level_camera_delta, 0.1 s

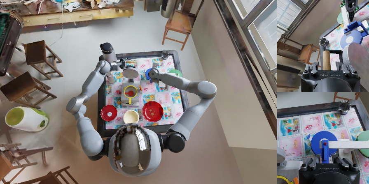R 130 1131 586, 5 89 45, 100 0 -9, 32. L -76 1061 676, 66 55 51, -3 70 -71, 51. Camera 1361, 0 94 34, 100 0 0

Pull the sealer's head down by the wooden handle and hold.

R500500500500500500501 L500501501500499500458
